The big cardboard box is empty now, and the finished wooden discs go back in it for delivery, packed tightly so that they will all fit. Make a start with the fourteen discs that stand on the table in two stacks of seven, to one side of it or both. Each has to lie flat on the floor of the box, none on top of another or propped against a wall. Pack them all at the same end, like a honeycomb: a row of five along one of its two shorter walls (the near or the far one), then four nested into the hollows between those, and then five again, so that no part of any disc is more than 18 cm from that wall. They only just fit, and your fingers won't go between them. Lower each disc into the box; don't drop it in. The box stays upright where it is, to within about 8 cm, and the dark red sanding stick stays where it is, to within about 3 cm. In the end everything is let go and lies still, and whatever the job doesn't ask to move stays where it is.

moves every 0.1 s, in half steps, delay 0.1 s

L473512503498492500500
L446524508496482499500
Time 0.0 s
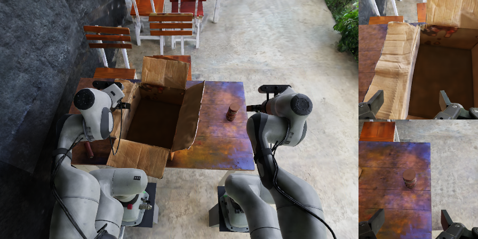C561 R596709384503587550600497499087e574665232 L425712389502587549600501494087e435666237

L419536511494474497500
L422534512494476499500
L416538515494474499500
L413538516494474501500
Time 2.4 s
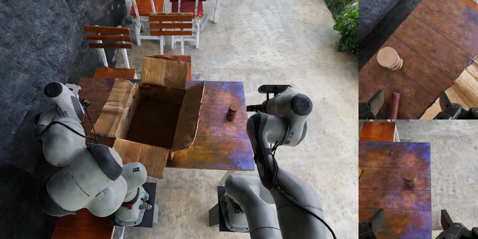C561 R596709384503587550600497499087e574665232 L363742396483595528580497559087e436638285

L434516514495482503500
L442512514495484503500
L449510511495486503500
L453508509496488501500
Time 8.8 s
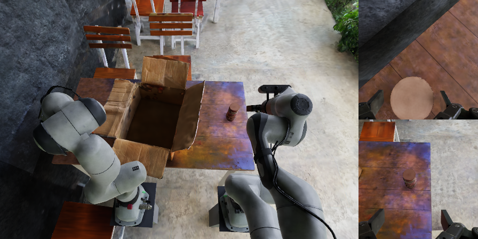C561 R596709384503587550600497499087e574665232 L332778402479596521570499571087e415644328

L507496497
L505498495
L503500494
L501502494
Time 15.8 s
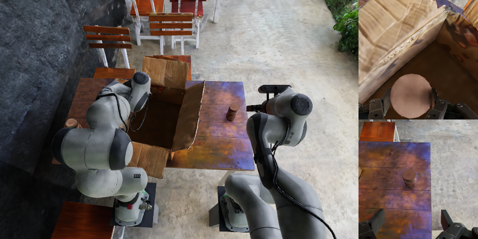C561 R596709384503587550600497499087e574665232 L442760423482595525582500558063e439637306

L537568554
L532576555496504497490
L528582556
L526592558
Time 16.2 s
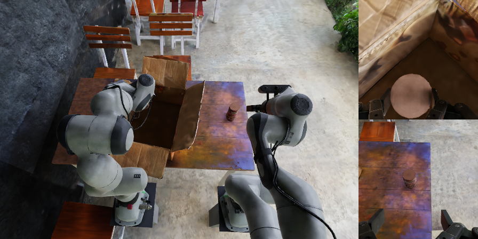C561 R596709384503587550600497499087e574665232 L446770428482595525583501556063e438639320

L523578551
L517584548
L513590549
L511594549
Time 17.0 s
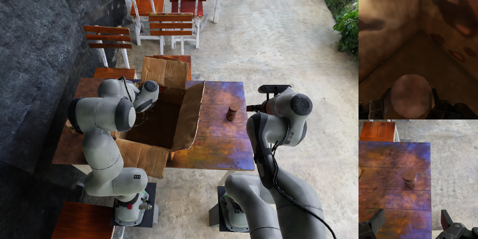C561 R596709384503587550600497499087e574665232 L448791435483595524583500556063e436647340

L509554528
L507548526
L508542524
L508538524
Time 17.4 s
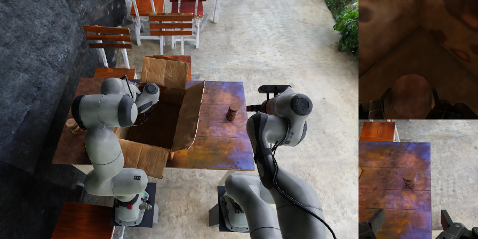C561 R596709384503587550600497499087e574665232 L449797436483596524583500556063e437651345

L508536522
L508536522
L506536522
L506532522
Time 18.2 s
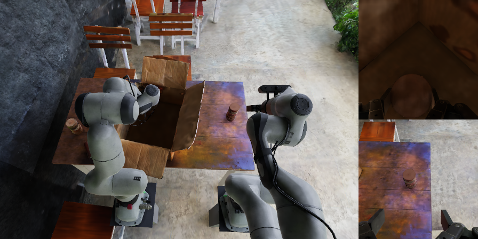C561 R596709384503587550600497499087e574665232 L449801436483596524583500556063e437653349

L507516518
L507516516
L504514511
L503508507
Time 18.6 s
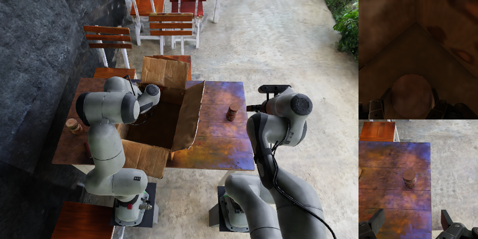C561 R596709384503587550600497499087e574665232 L449803438484596524583500556063e437654350

hold
hold
L498494498
L499494496
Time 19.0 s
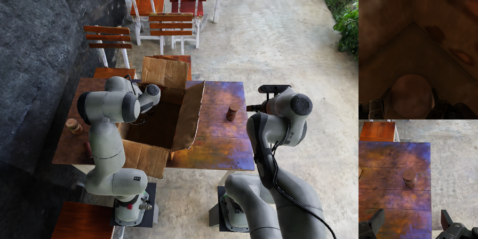C561 R596709384503587550600497499087e574665232 L450804439484596524583500556063e437656352

L499494496
L499494496
L499494496
L499494496
L499494496
L499494496
L499494496500502500516
L499496496500502500516
L499496496500502500516
L499498494500502500510
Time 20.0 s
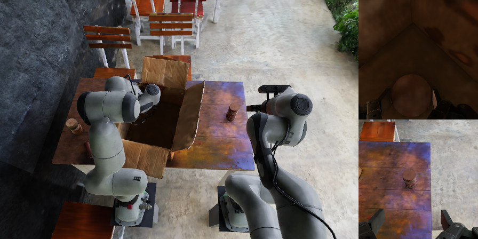C561 R596709384503587550600497499087e574665232 L450803439484596525583500556074e437655351

L499500494
L500502492
L499502494
hold
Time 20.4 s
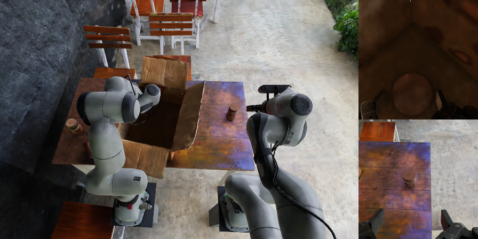C561 R596709384503587550600497499087e574665232 L450803439484596525583500555079e437655351

hold
hold
hold
L509488475496500497500
L518478448493500497500
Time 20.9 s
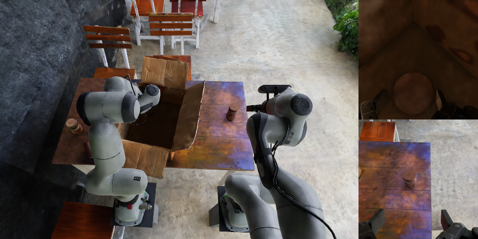C561 R596709384503587550600497499087e574665232 L450803438484596525583500555079e437654350

L521474441493500495500
L528466426489500494500
L528462418487500493500
L520468426489498494500
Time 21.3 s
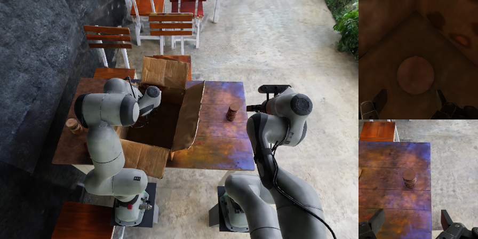C561 R596709384503587550600497499087e574665232 L454800430487597522584499555079e438651345

L510498469494498499500
L506528511499498504500
L506542532
L508540532500498502460
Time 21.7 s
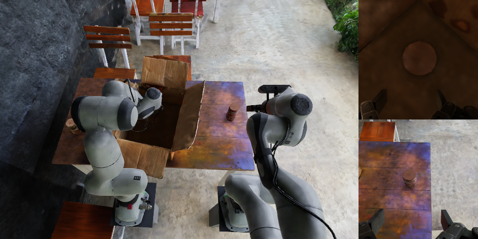C561 R596709384503587550600497499087e574665232 L455798425487597522584500554079e438648341

L511536530498498500460
L509528528500498500460
L507522526500496500469
L508520524500496500484
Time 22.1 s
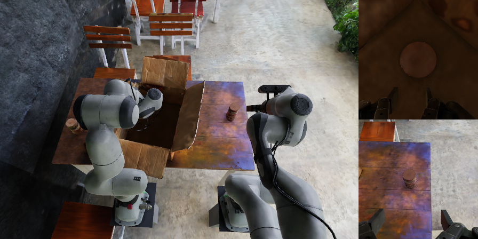C561 R596709384503587550600497499087e574665232 L455800426486597521584500554038e438650344

L510518524500496498493
L508518520
L506516513
L503510507
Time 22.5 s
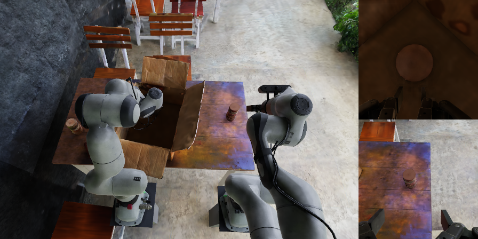C561 R596709384503587550600497499087e574665232 L456802429486597521583500555031e439651346

L500504502
hold
L498494498
L498492498
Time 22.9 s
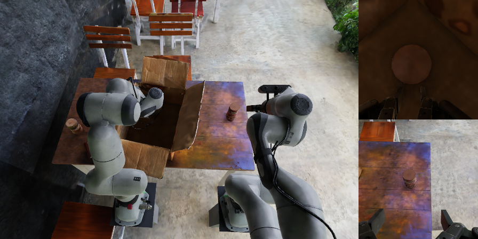C561 R596709384503587550600497499087e574665232 L456804430486597521583500556031e439653348

L484494521507500505500
L469496545513500509500
L457498565518500512500
L455504577518500512500
L456510581518500512500
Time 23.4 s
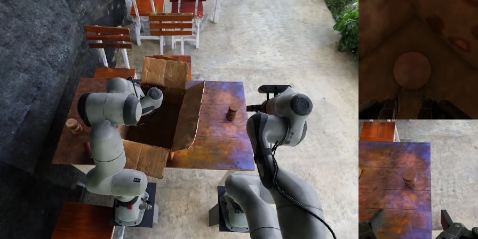C561 R596709384503587550600497499087e574665232 L450802437481594529583500556031e440654349

L456514583518500512500
L467516569514502511500
L475516556511502508500
L485514538507500505500
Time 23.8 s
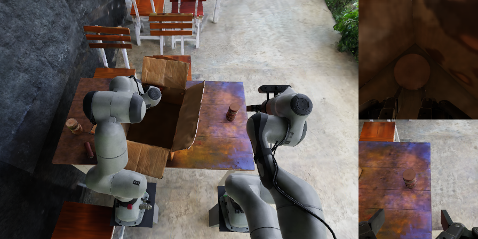C561 R596709384503587550600497499087e574665232 L444802446476590536583500556031e442657352

L491512527
L495510517
L498508510
L510494492497502495536
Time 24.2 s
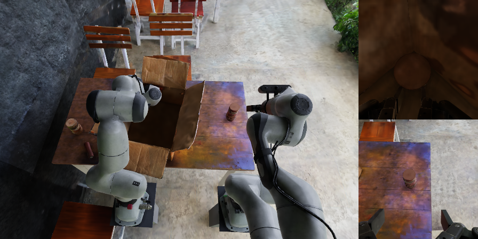C561 R596709384503587550600497499087e574665232 L443803450474589538583501556031e444658354

L521482475491502492536
L524436470491500492535
L524392462491502494523
L514354446493498497511
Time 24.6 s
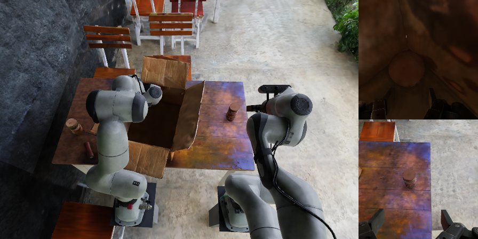C561 R596709384503587550600497499087e574665232 L446800450476590537583499556062e443657352

L505332430492496499500
L497374430492496500500
L489380419490496500500
L484386413488492498500
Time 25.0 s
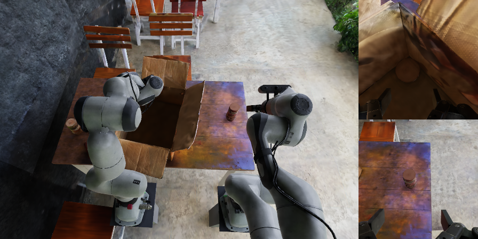C561 R596709384503587550600497499087e574665232 L449779448476590536581498558068e441647338

L465382408487490495507
L446372406487488495507
L416382405489488496510
L394396405489488494500
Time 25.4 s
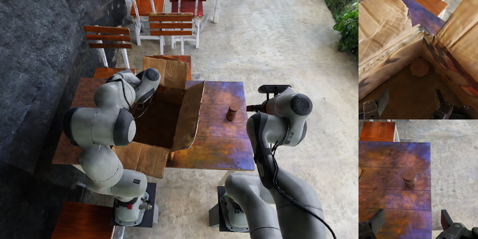C561 R596709384503587550600497499087e574665232 L443759439475592531576499565075e438640321

L390428414491490494506
L394454425491492494500
L405474433491494494500
L437488445491498494500
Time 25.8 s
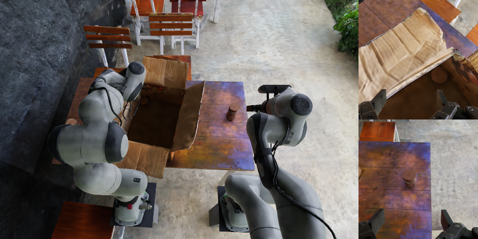C561 R596709384503587550600497499087e574665232 L428749432474593528572499569081e435637308

L440494450491498494500
L434494451491500494500
L422492449491498494500
L438492454493500493500
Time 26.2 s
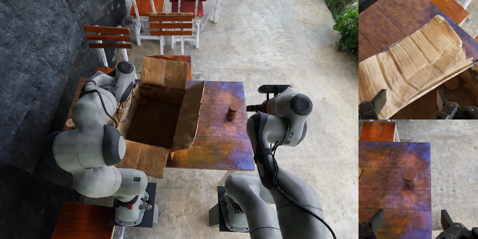C561 R596709384503587550600497499087e574665232 L415748429474593525570500572081e434637305

L436494453495500493505
L434496451495500493505
L424498451495500493505
L441498456495500493500
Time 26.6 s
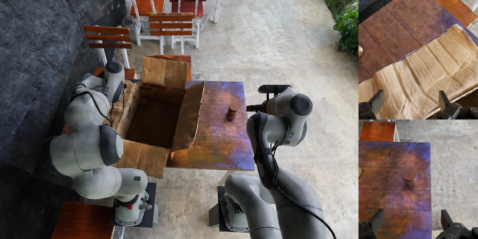C561 R596709384503587550600497499087e574665232 L403747426474594523567501574086e432637303

L441502458495500493500
L438504460497502493500
L429508458497502493500
L446506465497502493500
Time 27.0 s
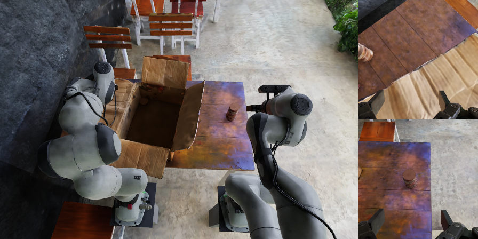C561 R596709384503587550600497499087e574665232 L391747422474594521566502575086e431637302

L443510467500502492500
L441516468500502492500
L429520468500502492500
L444520473499502494500
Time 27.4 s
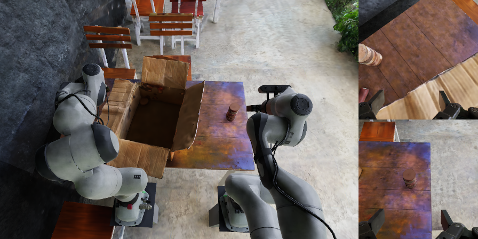C561 R596709384503587550600497499087e574665232 L382747419474594520564502576086e430637302

L440526474499502494500
L437532476499502494500
L428538474499502494500
L443534479499502494500
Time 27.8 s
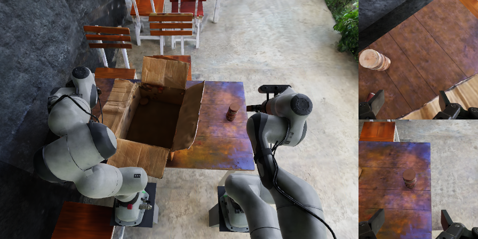C561 R596709384503587550600497499087e574665232 L370750415474595520563501578086e428637303

L439538480499502494500
L437540480
L425544478
L438536484499502496500
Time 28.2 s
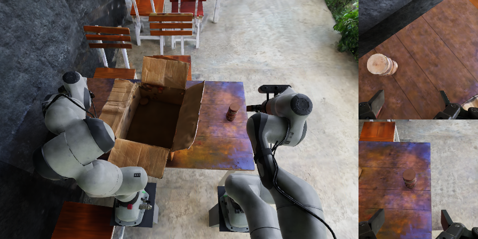C561 R596709384503587550600497499087e574665232 L362754412475595519562500578086e426637306

L436540484
L434542485498500498500
L424550482
L438542484
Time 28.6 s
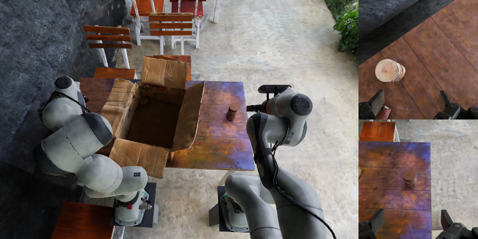C561 R596709384503587550600497499087e574665232 L352759408476595519561500579086e424638310

L438550484
L438556484498500498500
L434562481
L442554483
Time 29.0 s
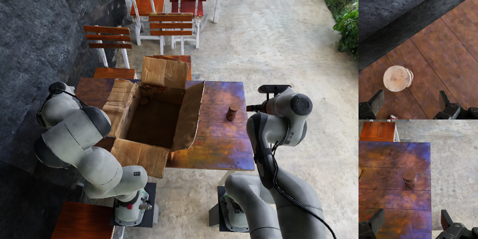C561 R596709384503587550600497499087e574665232 L343766405476595518560500580086e422640318

L454554487
L465552491
L472548495
L476544496
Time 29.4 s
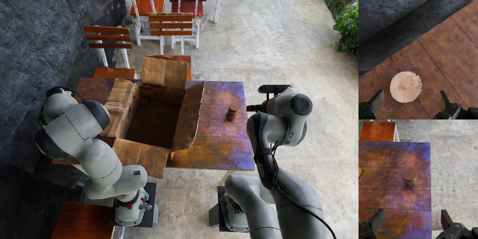C561 R596709384503587550600497499087e574665232 L337772403475595518560501580086e419642324

L480538496
L484534497
L486530497
L488528498
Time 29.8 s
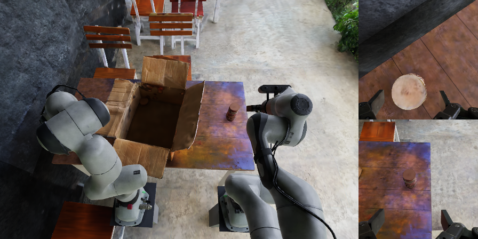C561 R596709384503587550600497499087e574665232 L335777402475595517560501580086e418644328

L488526498
L488526498
L488522500
L492518500
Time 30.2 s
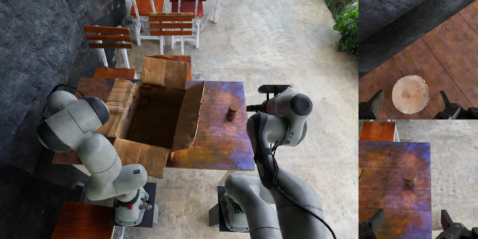C561 R596709384503587550600497499087e574665232 L334780402475595517560501580086e417645330

L494512501
L496510501
L496508499
L496510499
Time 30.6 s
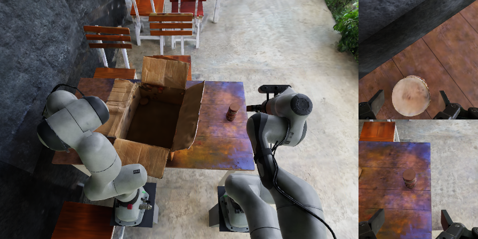C561 R596709384503587550600497499087e574665232 L334780402475595517560501580086e416645331

L496508499
L496506499
L498504502
hold
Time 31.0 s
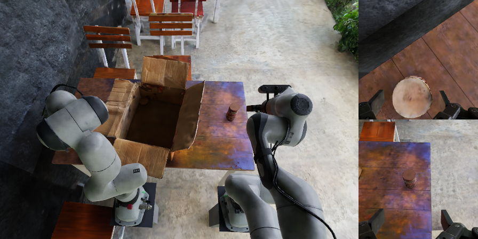C561 R596709384503587550600497499087e574665232 L333781402476596518561500579086e416646331

hold
hold
hold
hold
L500498498500500498460
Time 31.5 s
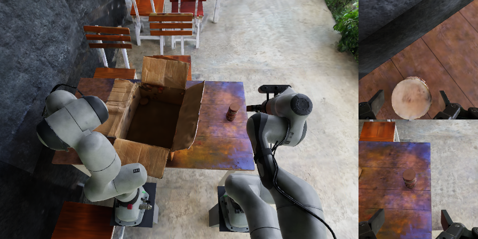C561 R596709384503587550600497499087e574665232 L333782402476596518561500579086e415646331

L500498498500500498460
L500498498500500500460
L502500498500500500470
L502500498500500500479
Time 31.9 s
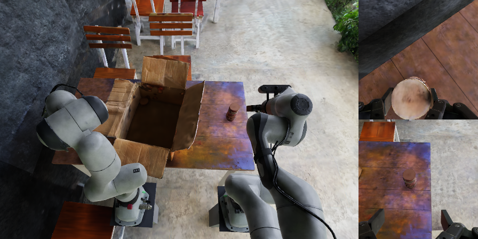C561 R596709384503587550600497499087e574665232 L333782402477596518561500579061e415646331

L502500498500500500479
L502500498500500500479
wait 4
L515456507
L530414514498502500490
L558382527498516498490
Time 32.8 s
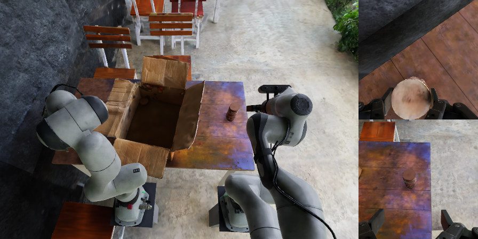C561 R596709384503587550600497499087e574665232 L333780402476595518562500579061e416645330

L583362534499528496490
L605368536499538496490
L618382533497546495490
L615412526497546495490
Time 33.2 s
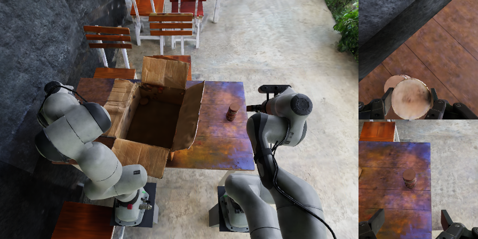C561 R596709384503587550600497499087e574665232 L343763410480596521572500569061e421641319

L610436521496542497490
L603452515496538497490
L575470502496528499490
L575474502496526499490
